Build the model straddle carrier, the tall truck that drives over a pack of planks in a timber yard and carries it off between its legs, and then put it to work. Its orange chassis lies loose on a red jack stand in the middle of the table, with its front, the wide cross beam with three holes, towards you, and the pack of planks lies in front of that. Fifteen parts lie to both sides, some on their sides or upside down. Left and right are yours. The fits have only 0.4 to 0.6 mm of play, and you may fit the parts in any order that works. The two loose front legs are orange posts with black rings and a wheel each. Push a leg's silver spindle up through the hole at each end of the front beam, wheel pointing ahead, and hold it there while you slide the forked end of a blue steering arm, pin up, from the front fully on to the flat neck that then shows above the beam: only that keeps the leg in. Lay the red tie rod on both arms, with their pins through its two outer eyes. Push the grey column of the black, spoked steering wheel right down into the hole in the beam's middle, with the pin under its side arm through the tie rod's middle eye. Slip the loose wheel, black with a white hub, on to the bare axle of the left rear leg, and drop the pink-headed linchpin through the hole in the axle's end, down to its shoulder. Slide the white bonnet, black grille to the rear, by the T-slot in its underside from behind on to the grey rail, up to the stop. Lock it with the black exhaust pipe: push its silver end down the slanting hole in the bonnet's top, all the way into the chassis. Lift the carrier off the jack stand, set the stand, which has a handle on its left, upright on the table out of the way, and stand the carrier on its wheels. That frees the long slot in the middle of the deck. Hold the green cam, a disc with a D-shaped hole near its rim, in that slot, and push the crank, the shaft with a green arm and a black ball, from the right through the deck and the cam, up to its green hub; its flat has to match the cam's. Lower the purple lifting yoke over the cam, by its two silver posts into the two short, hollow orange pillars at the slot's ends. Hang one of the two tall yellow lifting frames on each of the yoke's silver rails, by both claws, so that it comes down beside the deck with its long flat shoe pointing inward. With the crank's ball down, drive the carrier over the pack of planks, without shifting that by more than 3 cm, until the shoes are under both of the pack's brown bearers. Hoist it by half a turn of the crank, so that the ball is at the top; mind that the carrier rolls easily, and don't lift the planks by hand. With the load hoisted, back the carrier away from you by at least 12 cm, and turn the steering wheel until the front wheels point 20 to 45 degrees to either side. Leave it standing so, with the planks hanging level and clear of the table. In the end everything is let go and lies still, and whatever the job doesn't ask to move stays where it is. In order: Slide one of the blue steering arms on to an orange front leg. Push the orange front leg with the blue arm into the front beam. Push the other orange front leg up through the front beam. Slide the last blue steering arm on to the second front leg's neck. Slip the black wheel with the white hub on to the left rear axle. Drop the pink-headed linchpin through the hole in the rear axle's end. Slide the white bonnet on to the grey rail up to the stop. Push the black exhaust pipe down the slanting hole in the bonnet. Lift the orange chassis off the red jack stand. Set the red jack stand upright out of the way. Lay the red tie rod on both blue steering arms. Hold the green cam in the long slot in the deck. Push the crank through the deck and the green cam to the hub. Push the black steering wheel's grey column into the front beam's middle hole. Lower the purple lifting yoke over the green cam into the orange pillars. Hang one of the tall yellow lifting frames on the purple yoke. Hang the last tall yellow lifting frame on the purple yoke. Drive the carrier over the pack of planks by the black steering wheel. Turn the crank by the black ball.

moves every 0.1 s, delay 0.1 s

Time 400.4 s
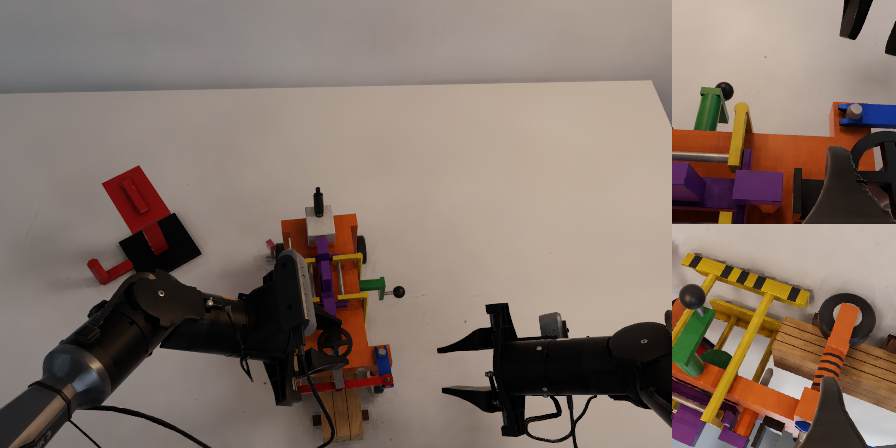C557 R531680312429567521507537408039 L500665314576563512516500401039

L503500472501505500490
L503500475501507500490
L503500474501506501490
L503501469500505501490
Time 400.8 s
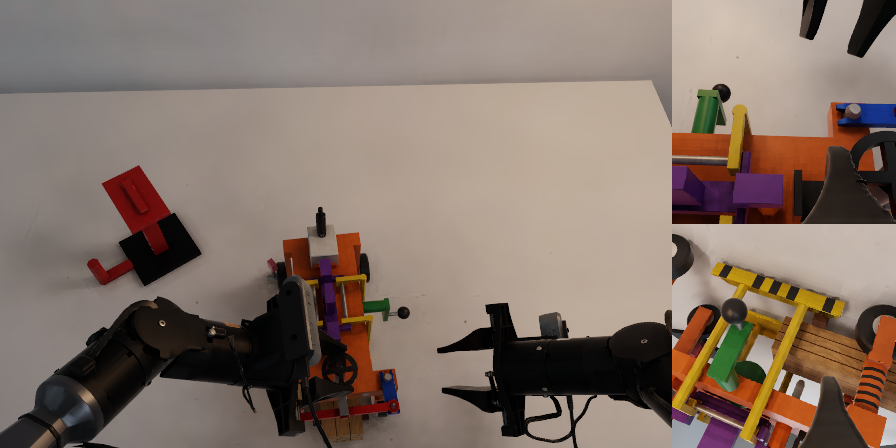C557 R531680312429567521507537408039 L501665307577563510513500401039

L503501465500504500490
L502501468
L501501477
L500501482
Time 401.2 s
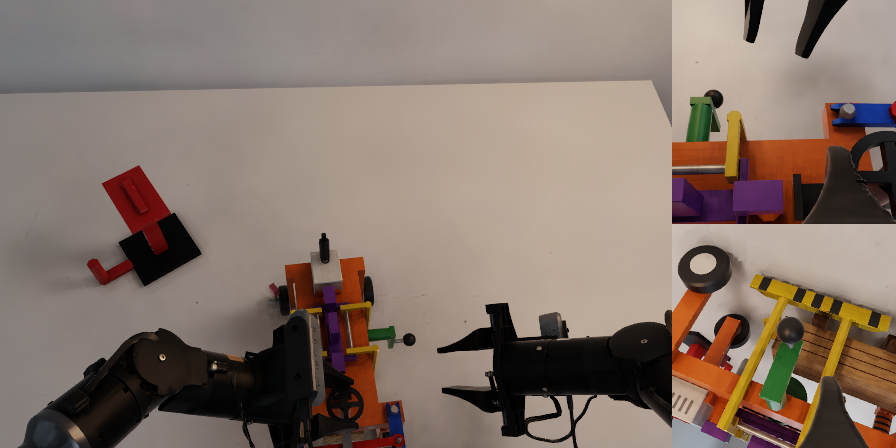C557 R531680312429567521507537408039 L503665297577563506508500400039

L500501485
L500501488
L500501488
L500501489
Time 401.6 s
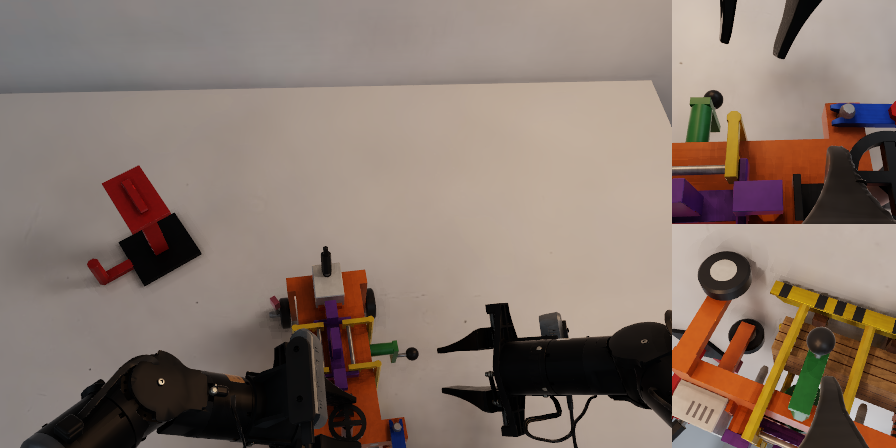C557 R531680312429567521507537408039 L503665293577563507508500400039

L500501490
L499501490
L499501489
L499501490
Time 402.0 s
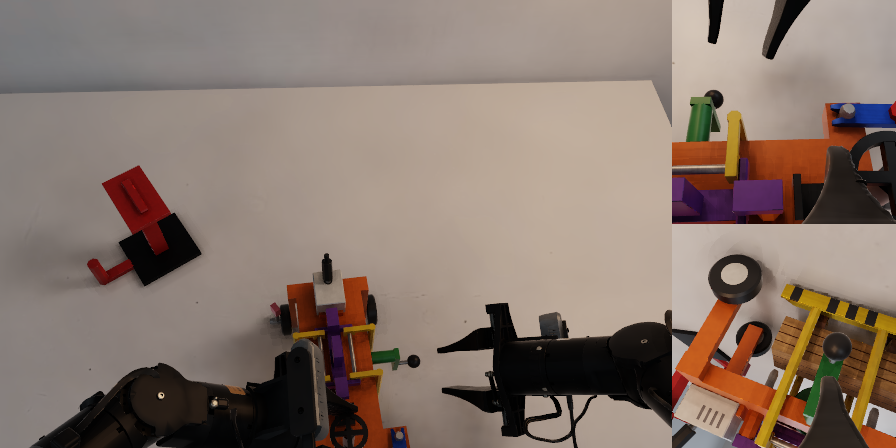C557 R531680312429567521507537408039 L503665290577563507509500400039

L499501492
L499501495
L499501497
L499501497
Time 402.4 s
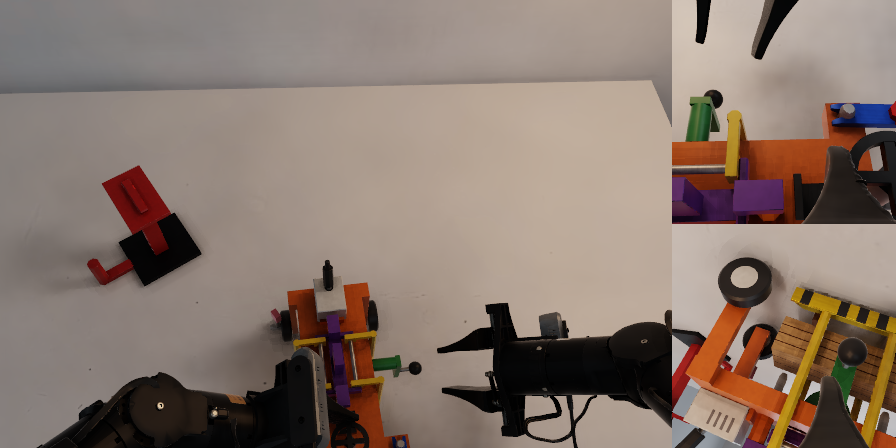C557 R531680312429567521507537408039 L504665288578563506509499400039

L498501497
L498501497
L499501498
hold
